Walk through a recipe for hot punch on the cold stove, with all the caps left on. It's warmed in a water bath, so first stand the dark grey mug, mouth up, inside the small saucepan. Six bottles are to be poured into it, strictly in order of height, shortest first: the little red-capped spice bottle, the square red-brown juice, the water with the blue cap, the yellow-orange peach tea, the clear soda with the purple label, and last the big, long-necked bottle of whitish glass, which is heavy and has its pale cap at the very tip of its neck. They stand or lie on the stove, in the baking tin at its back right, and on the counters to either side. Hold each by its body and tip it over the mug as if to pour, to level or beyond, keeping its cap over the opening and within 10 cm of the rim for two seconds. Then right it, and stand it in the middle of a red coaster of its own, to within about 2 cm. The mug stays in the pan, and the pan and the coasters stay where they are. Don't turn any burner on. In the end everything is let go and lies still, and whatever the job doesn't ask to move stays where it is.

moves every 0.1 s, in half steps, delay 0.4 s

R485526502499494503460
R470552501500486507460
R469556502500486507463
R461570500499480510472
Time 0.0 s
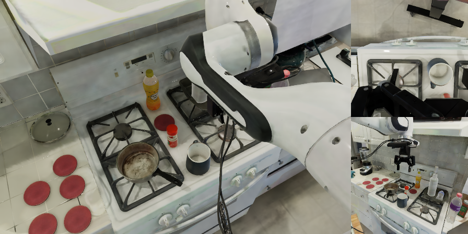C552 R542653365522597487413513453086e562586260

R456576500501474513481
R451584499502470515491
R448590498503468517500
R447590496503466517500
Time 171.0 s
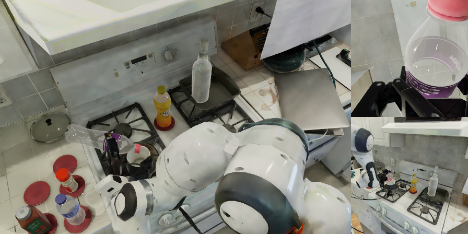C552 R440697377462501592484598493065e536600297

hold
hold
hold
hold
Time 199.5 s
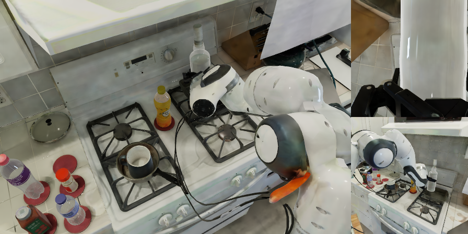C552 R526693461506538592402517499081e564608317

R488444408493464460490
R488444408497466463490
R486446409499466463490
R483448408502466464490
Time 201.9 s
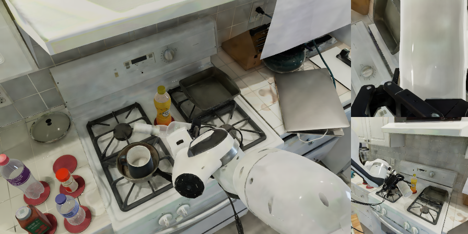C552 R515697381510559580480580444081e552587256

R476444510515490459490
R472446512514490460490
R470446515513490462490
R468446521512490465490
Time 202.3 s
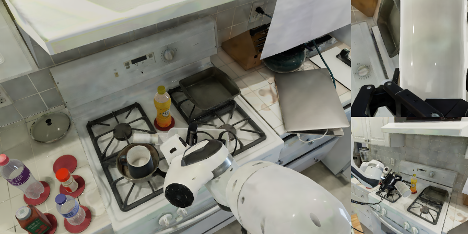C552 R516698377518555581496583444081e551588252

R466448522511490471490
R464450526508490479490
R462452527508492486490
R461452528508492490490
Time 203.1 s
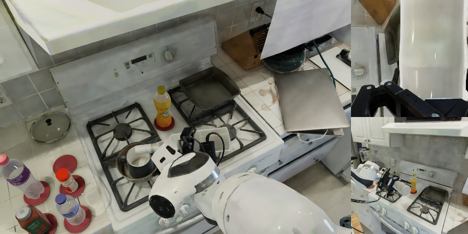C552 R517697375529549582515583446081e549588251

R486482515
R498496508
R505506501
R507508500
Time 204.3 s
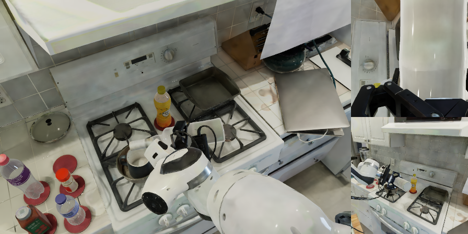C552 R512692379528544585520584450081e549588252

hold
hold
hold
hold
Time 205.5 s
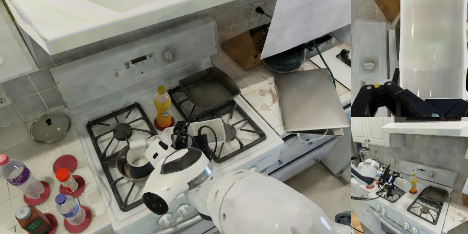C552 R512692379528544585520584450081e549588252

hold
hold
hold
hold
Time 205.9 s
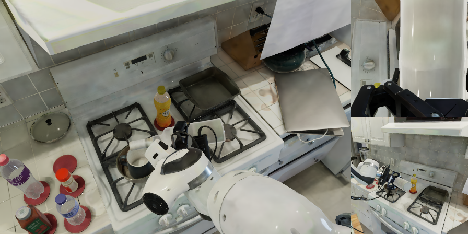C552 R512691379528544585520584450081e549589251

R497498499498500508490
R497494499498498517490
R494488501497498530490
R495480503495500540490
R484474505493500548490
R473468504491500552490
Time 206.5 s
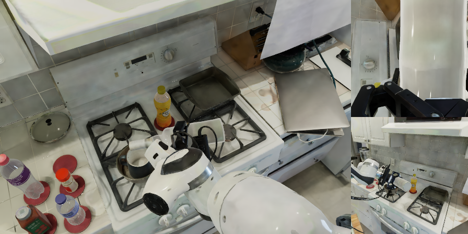C552 R512691378527545585519584450081e549589250

R451466503486500552490
R433464504482500552490
R413464506479500547490
R399464510478498541490
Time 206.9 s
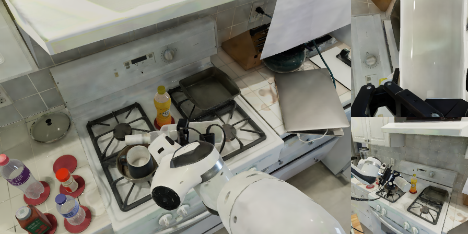C552 R509690378516552584503585447081e550589247

R393468511475496533490
R391478515474492527490
R389486516471490522490
R391494520470488520490
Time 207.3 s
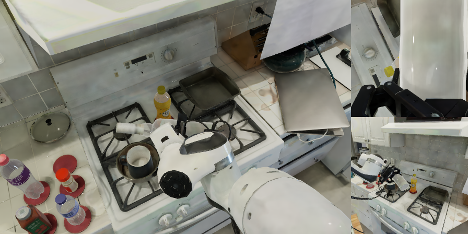C552 R501685377502560580482579441081e552589246

R389500521468486516490
R390506522469484514490
R390510522469482511490
R390514522468480509490
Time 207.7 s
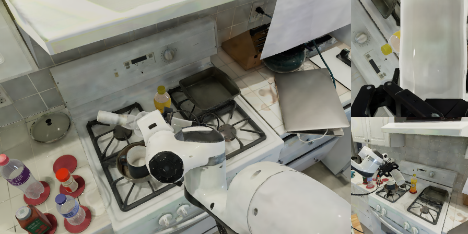C552 R487678377491567574473570434081e555588249

R390518522467478507490
R389520521466476508490
R388524519466472508490
R387528517466468508490
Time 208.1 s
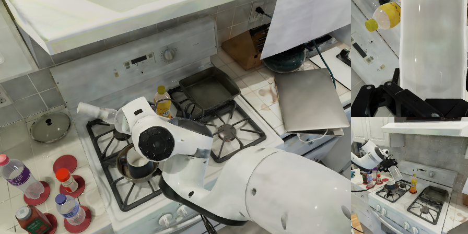C552 R472675377480573565473560424081e557587257

R386536515467464510490
R384540515468462512490
R383546513468460516490
R381548514469460518490
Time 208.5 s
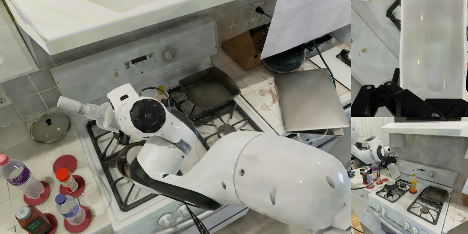C552 R457672377468579552478547415081e555587266

R379552511469460523490
R375554508471460526490
R374558506471462531490
R375562508471464533490
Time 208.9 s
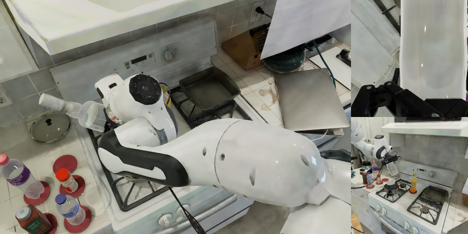C552 R443672376454582535490535407081e550589274

R379564511470466536490
R379564511471470538490
R380564508470472540490
R378564506470476543490
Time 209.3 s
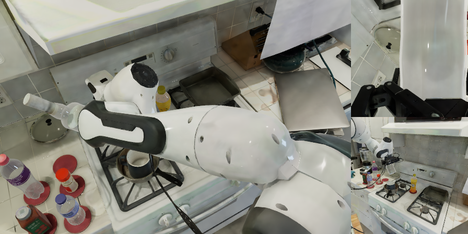C552 R428675375440578516505524403081e544592283

R379566503468478544490
R381566502468478544490
R384568503466480545490
R384570503465480548490
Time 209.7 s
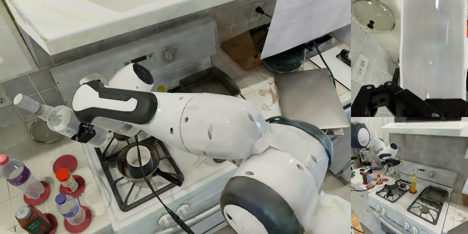C552 R414679374427569500516516403081e539598295

R391572503464482546490e450634608
R398574504465484543490e447638596
R421562507472490535490
R440566505478494526490
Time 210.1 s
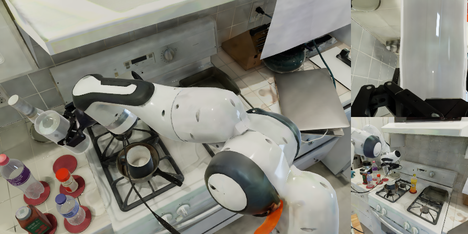C552 R399686372417553483526509404081e534610310

R454566501482496520490
R464566493484496516490
R469564490485496514490
R472560488484498512490
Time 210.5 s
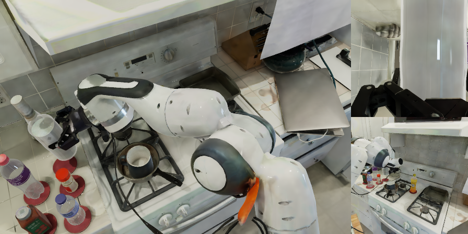C552 R390692373412540474531505405081e530620319

R476556486484498512490
R479554487485498511490
R480552486485498511490
R480550486485498511490
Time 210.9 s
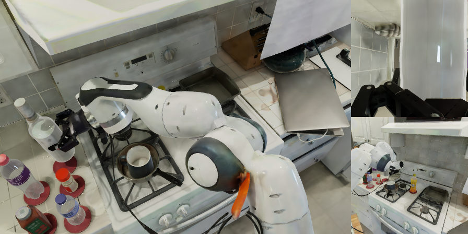C552 R388697374411537472532504405081e528626322

R481550483485498511490
R481550483484498509490
R481546483484500509490
R483542482486500508490
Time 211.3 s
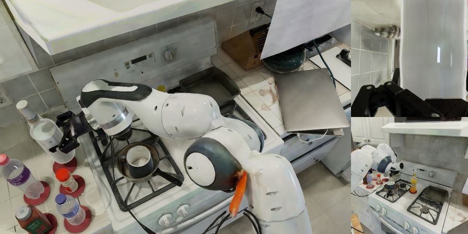C552 R387700375411536472532504405081e527629323

R483538482486500508490
R483538482486500508490
R483538482486500508490
R483538482486500508490
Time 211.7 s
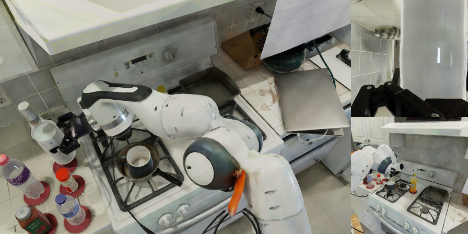C552 R387702375411536471532504405081e527630324

R484536484488498507490
R489528490491498505490
R495516499495498503490
R499502503
R502494503
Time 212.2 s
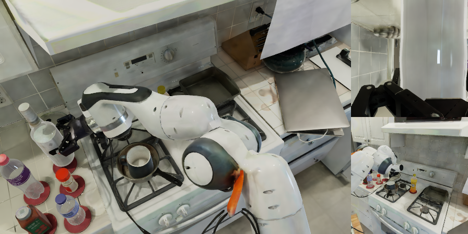C552 R386704373411534470532502405081e526631325

R503490501
R503494498
R503498494
R505502493
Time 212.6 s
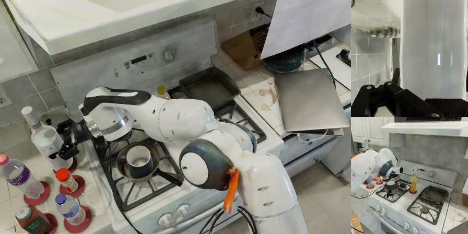C552 R385708373410530469533500406081e525635326

R506502494
R507500496
R507500496
R507498496
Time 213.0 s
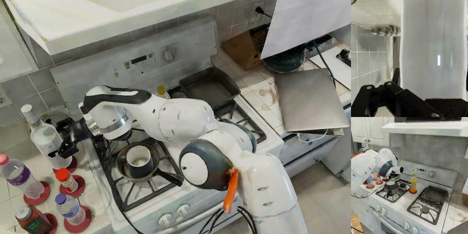C552 R384707373410530469533500406081e525635326

R506500494
R504502495
R504502495
hold
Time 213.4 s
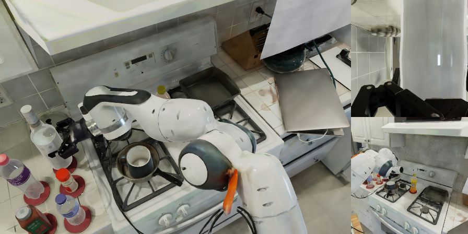C552 R384707373410530469533501406081e525635326

hold
hold
R500498504
R500498504
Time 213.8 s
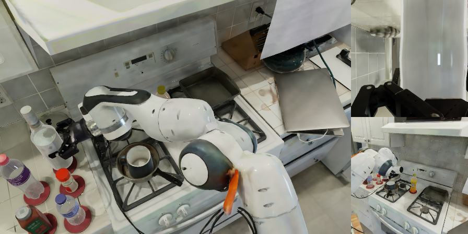C552 R385707372410531468533500406081e525634325

R500498504
hold
hold
hold
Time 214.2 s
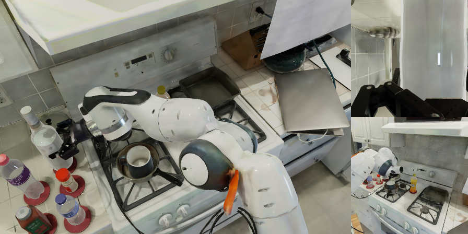C552 R385707372410531468533500406081e525634325

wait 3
R497512499
R498524501
R498532501
R498538501
R498540501
R498538504
R496532505
R496526505
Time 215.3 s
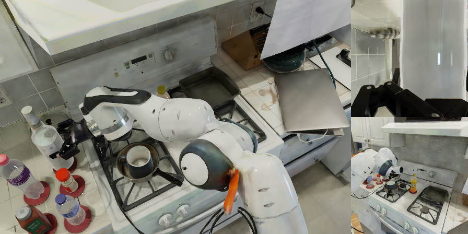C552 R385708372410531468533499406081e525634326

R494520506505500504490
R494516506505500504490
R492514507505500504490
R492514507505500504490
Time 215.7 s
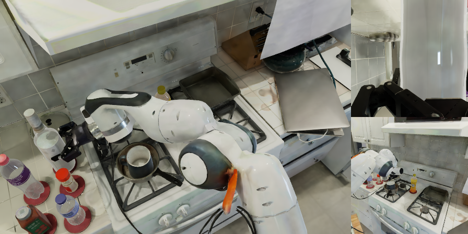C552 R386711372411532468533497406081e525636326

R492512507505500504514
R493512508505502504505
R493508508504502502505
R494506506
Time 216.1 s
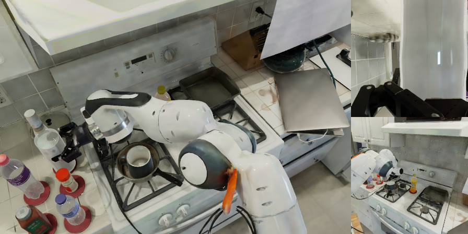C552 R386712372411532468533497406081e525636326

R500518504
R504526502
R504526500
R505526501
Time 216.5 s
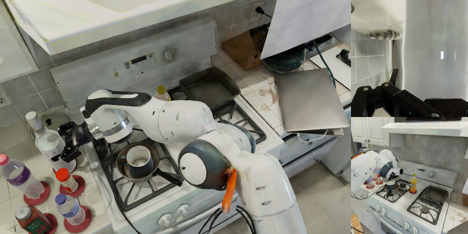C552 R385710372410530468533500406086e525637327

R505526501
R505524501
R505520504
R505502504
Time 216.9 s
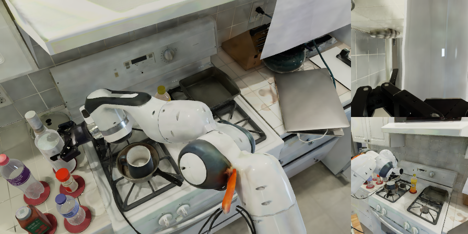C552 R384710372410530468533500406086e525637327

R505486504
R505450504
R505414504
R507384500
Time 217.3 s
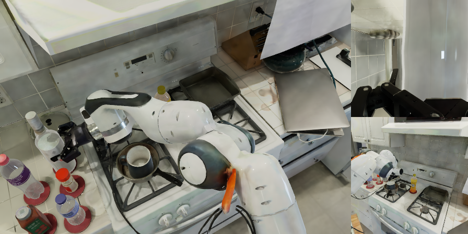C552 R385711372410530468533500406086e525637327

R511368496
R518378492498500492500
R522398487495498491500
R540424486495498491500
